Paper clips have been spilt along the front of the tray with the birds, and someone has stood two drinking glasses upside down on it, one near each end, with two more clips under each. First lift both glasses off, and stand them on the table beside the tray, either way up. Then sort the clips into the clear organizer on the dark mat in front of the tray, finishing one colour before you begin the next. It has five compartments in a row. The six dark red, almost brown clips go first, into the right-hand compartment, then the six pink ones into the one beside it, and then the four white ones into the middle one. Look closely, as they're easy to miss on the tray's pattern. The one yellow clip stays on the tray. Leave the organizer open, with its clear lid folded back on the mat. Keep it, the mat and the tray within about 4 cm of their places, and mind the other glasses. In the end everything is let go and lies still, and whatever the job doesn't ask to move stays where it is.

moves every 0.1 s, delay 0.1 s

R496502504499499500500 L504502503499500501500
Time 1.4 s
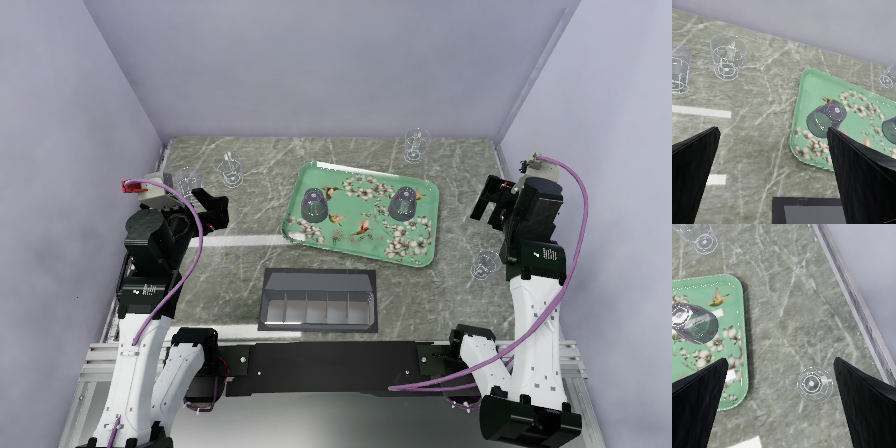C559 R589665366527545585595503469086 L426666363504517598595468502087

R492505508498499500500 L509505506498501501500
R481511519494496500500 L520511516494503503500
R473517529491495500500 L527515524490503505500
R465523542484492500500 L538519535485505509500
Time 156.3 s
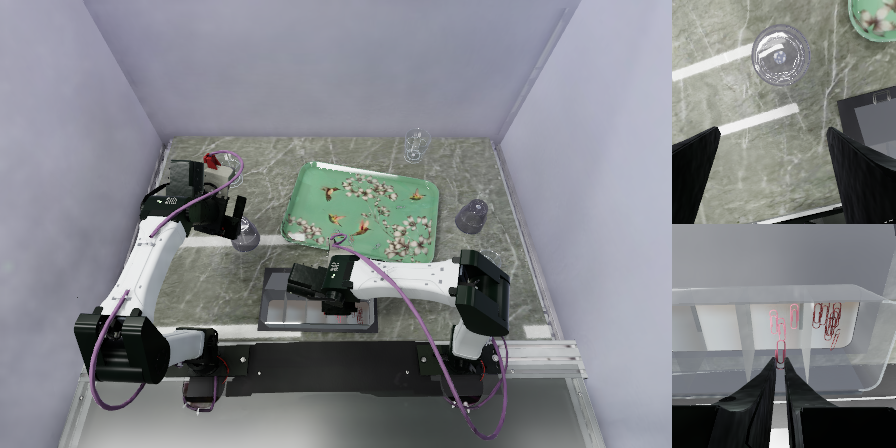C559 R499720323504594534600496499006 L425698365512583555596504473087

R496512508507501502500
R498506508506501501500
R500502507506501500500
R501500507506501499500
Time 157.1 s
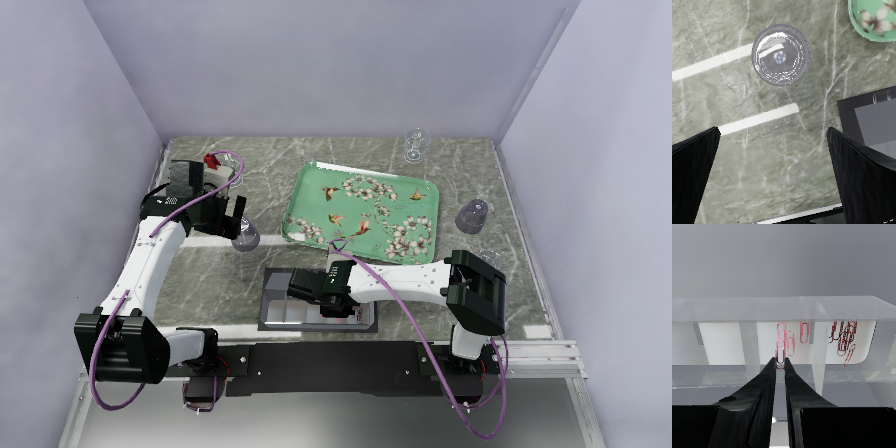C559 R497724324502593536600499499006 L425698365512583555596504473087

R503500503503501498500
R503500501
R503500500
R503500500
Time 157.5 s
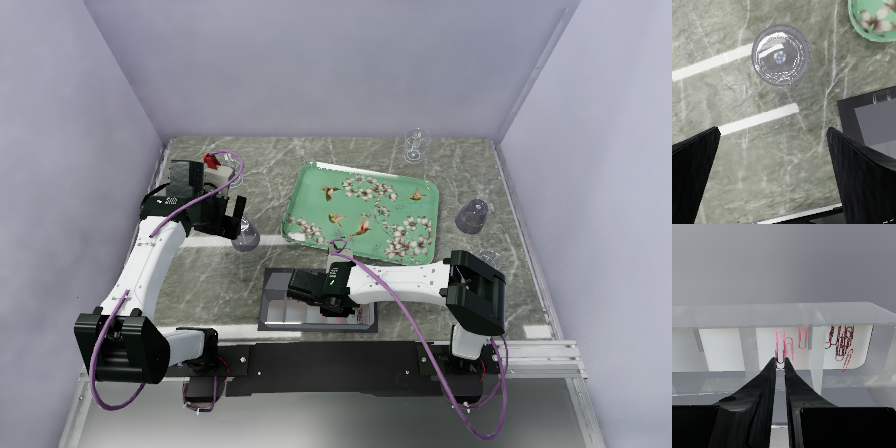C559 R497724325503592539600498498006 L425698365512583555596504473087

R502500499
hold
R501500499500500500514
R501499499500500500514
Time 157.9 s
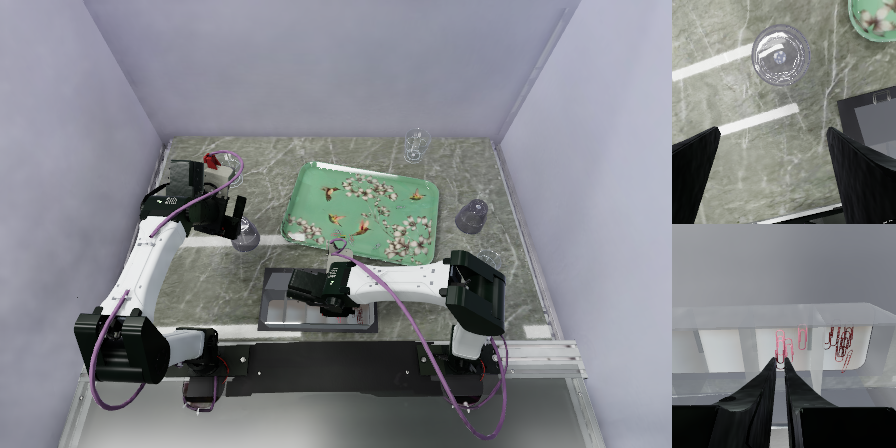C559 R497724325503592539600498498007 L425698365512583555596504473087

R501493499500500500512
R501488499
R500474500
R497459502
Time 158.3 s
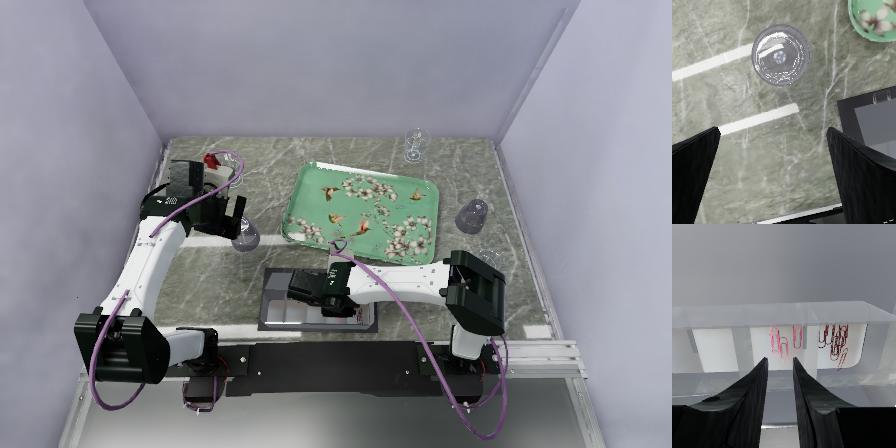C559 R499724325505592539600495498019 L425698365512583555596504473087

R493454509500496503500
R494456515500492503500
R498467524500484502500
R498476531500478502500
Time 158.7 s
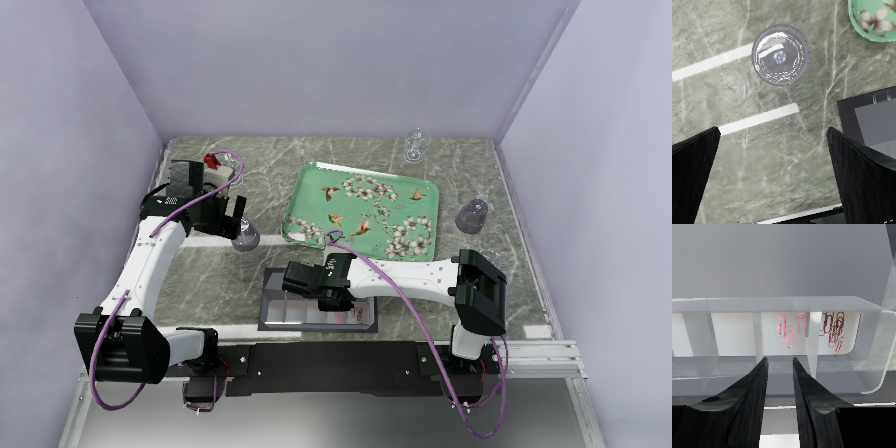C559 R497715326504592539600495501019 L425698365512583555596504473087

R494486541499466503500
R487491547498455505500
R480496551498444507500
R478499552499436507500
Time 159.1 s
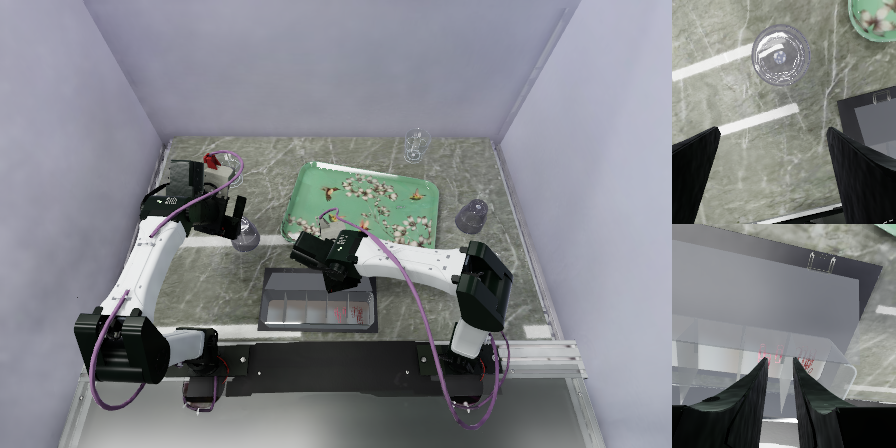C559 R499714338498593537596492526019 L425698365512583555596504473087

R476503550499429507500
R475507549499426507500
R473506549499425508500
R471500551500426510500
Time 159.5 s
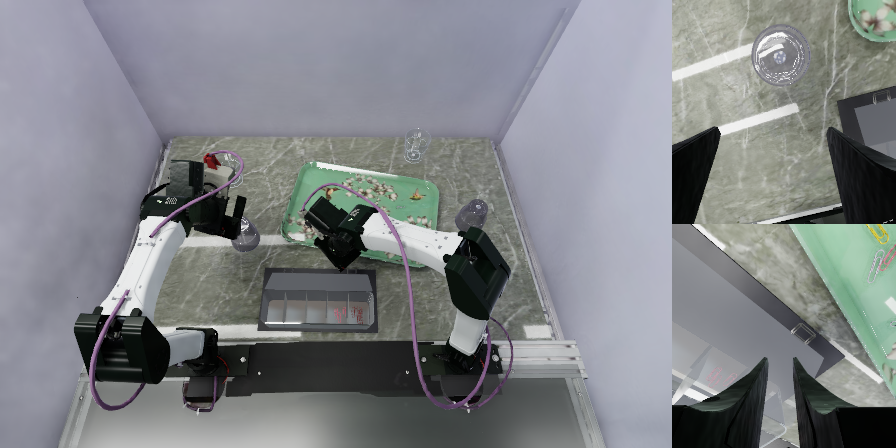C559 R498718351481595524567495574019 L425698365512583555596504473087

R472496549501431512500
R476496544501435511500
R483499537499443509500
R487501532498450508500
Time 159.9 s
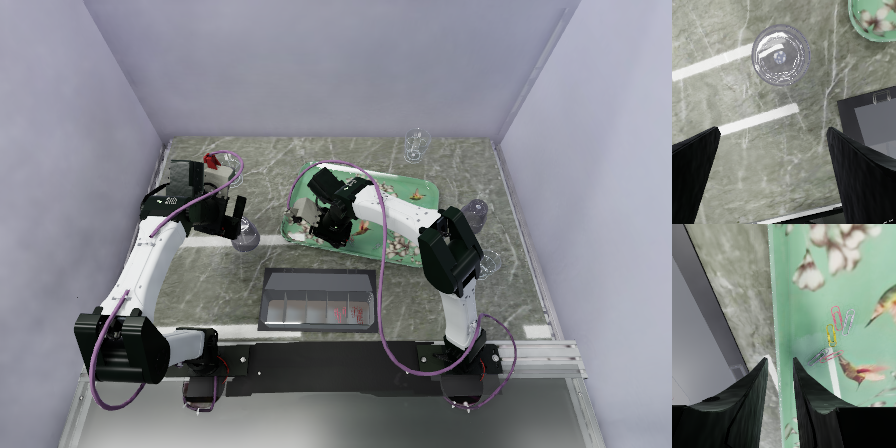C559 R494721366469595507515498599019 L425698365512583555596504473087

R490504527498459508500
R492506522497466508500
R493509512497476508500
R492510507497484508500
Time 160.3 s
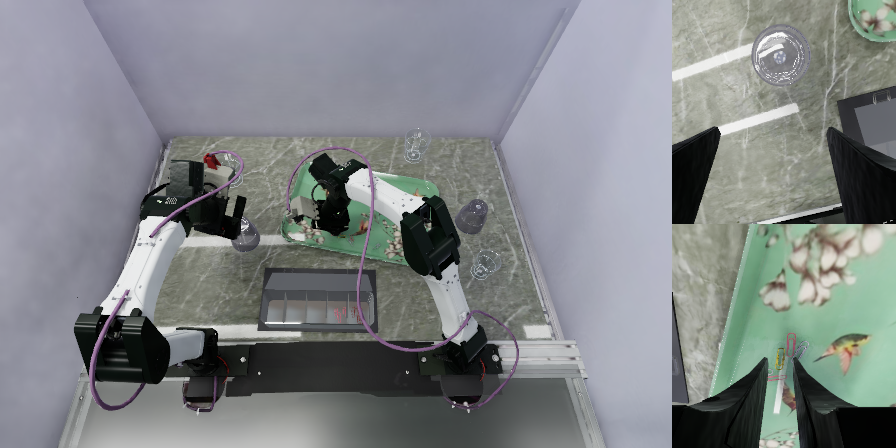C559 R494725376468595494480499598019 L425698365512583555596504473087

R491507501498490508500
R490504500498494508500
R490501500498496509500
R490500500498497508500
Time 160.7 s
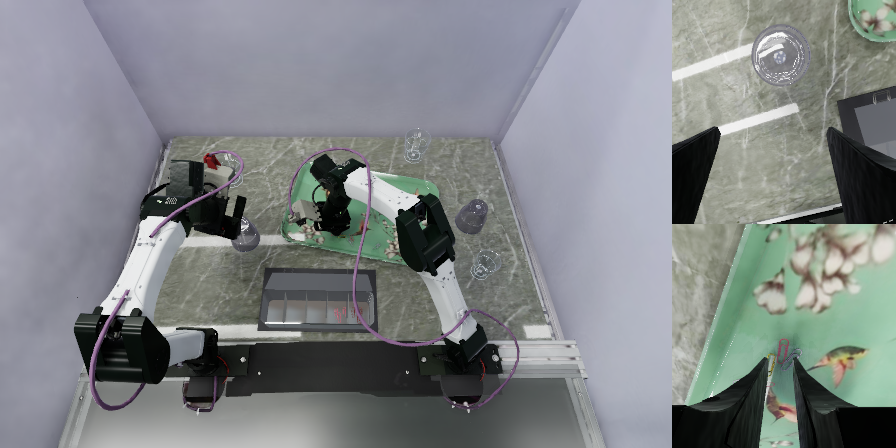C559 R495728377469595491472500596019 L425698365512583555596504473087

R490499501498497508500
R489497501498497509500
R490497502498498508500
R489497502498498508500
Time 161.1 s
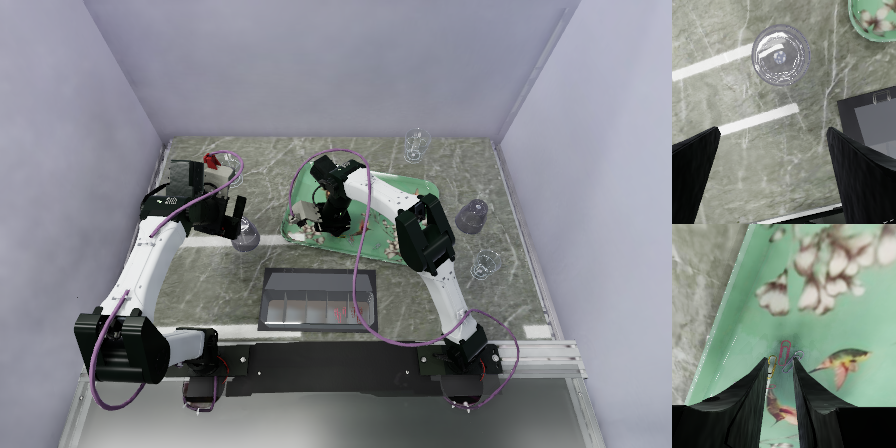C559 R495729376469595490471500596019 L425698365512583555596504473087

R490498501499498507500
R492497502499499506500
R494497502500499505500
R497497501
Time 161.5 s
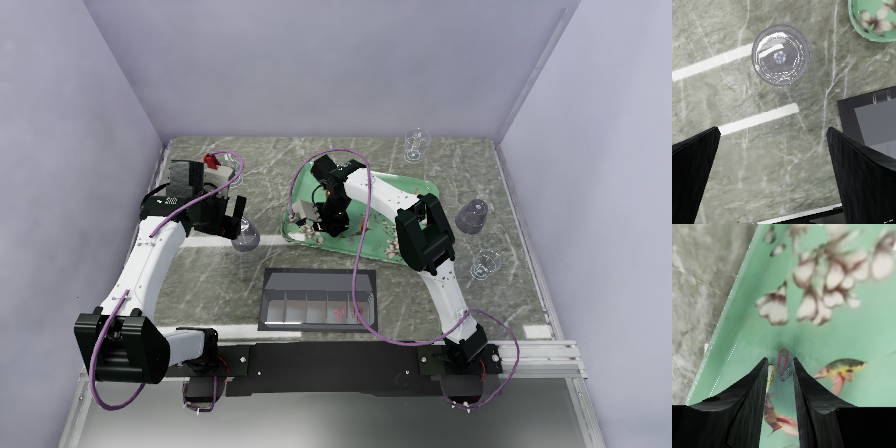C559 R493729376464593488469500595019 L425698365512583555596504473087

R498498501
hold
hold
hold
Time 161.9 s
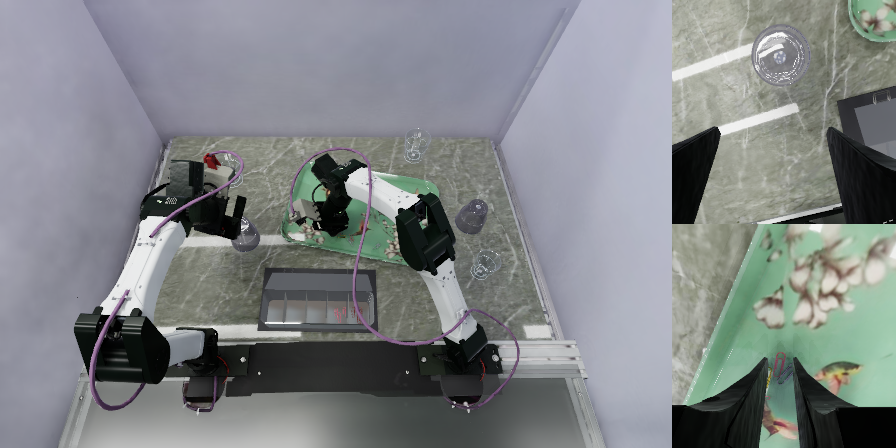C559 R492729377462592488469500595019 L425698365512583555596504473087

R501501500
R501504500
R501507500
R501510499
R502511498
R502511498
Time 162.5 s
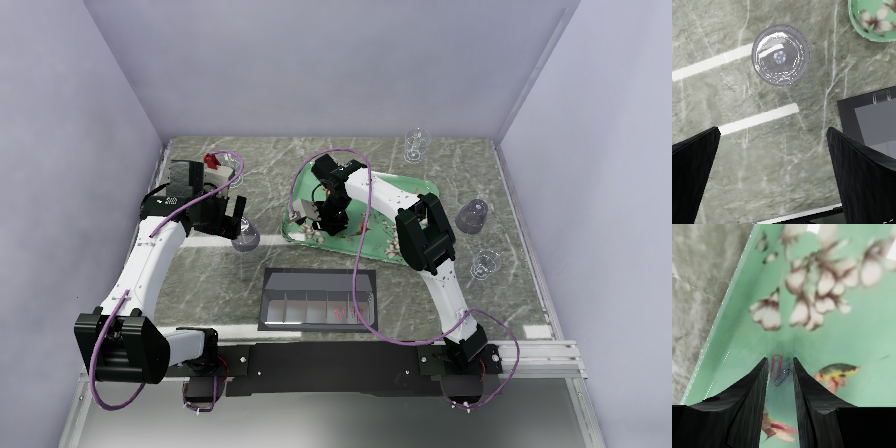C559 R492729377462592488469499595019 L425698365512583555596504473087

R502508498
R502507498
R503507497
R503507497
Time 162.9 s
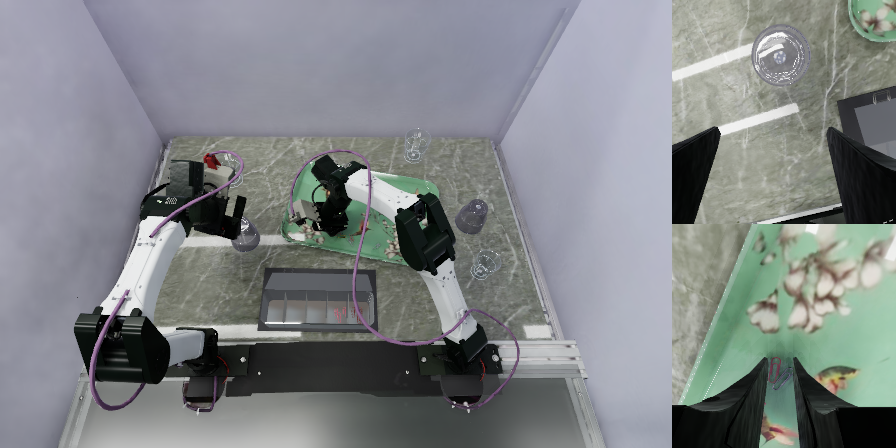C559 R491730377461591489469498595019 L425698365512583555596504473087

R503507497
R503506497
R503505498
R502503499
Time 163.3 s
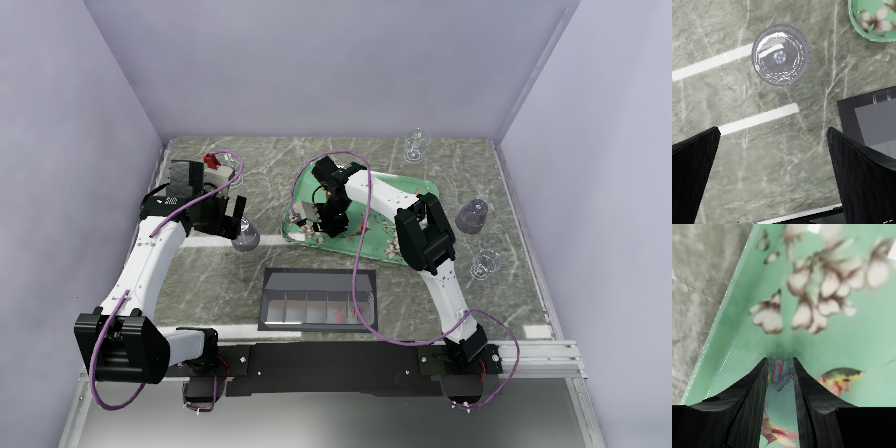C559 R492731377462592488469499595019 L425698365512583555596504473087

R501502500
hold
hold
R501501501500500499486
R501501500500500499486
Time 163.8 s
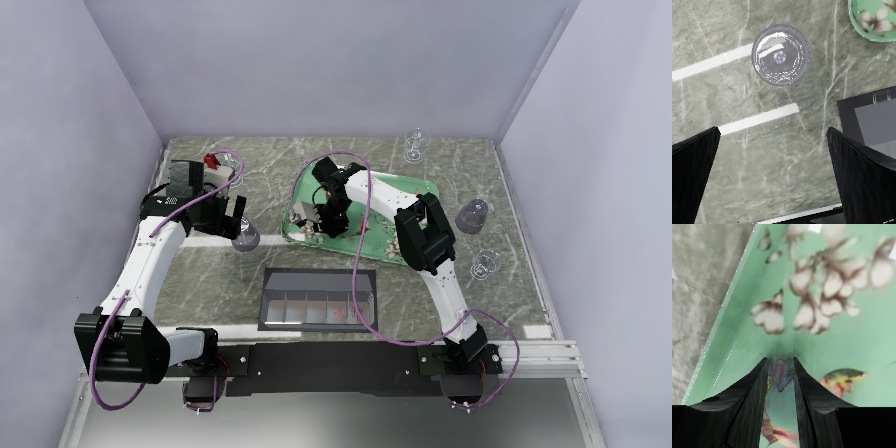C559 R492731377462592488469499595017 L425698365512583555596504473087

R501501500500500499491
R502501499
R502501500
R502501499
R502499499500500499505
R502496499
R497492499
R493487498
R495480501
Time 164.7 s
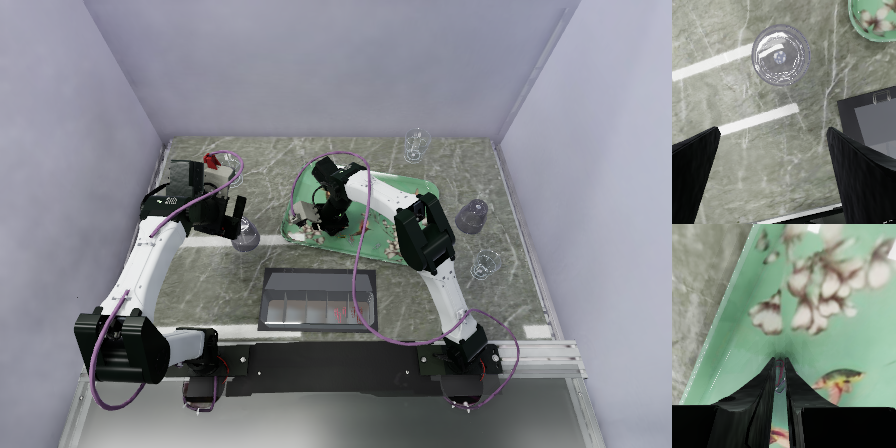C559 R492731377462592488469499595006 L425698365512583555596504473087

R499474501
R502470501
R505469501
R505471502
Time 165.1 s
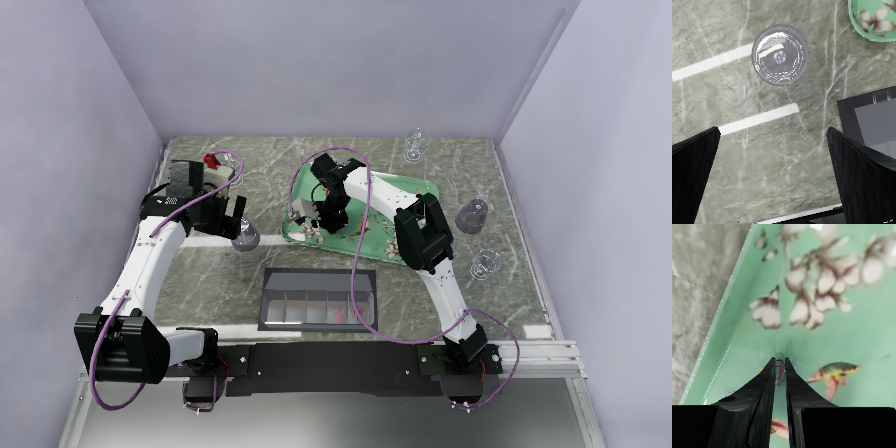C559 R492729377464592487469501595006 L425698365512583555596504473087

R503472502
R501475503503500502500
R500476504503500503500
R498476505504500503500
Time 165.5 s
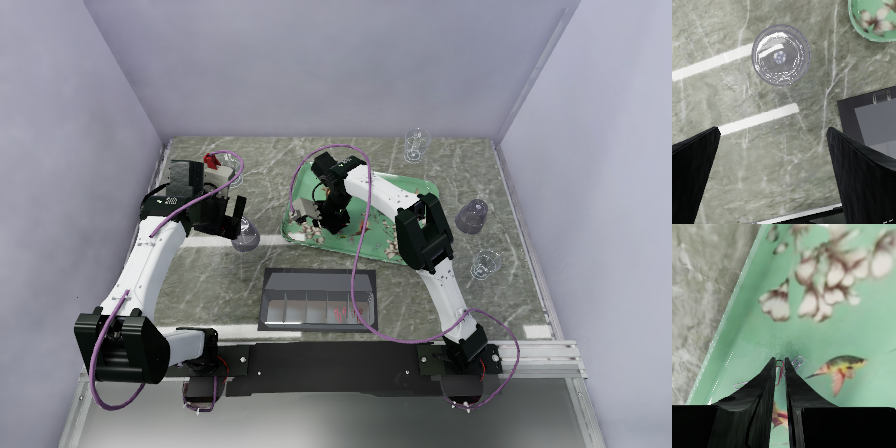C559 R493727376465593485469503595006 L425698365512583555596504473087

R498477505504500503500
R497478505504500504500
R497478505504500504500
R497479505504500503500
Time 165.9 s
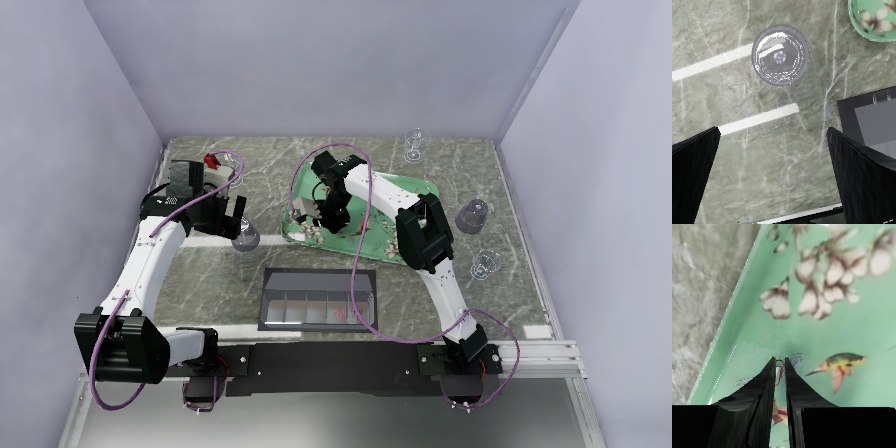C559 R493727376465593485469503595006 L425698365512583555596504473087

R498481504504500503500
R498484503503499503500
R499490501
R500497500
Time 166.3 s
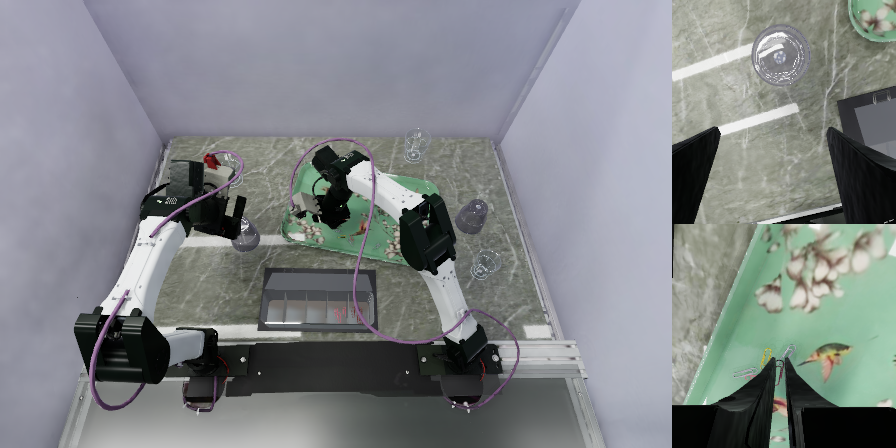C559 R493722378463592488469499595006 L425698365512583555596504473087

R500503499
R500505499
R499505499
R499504499
R499504499
R499504499
R499504499
R499504499
R499504499
R499504499
R500504499
R499504499
R500504499
R500504500
R500503500
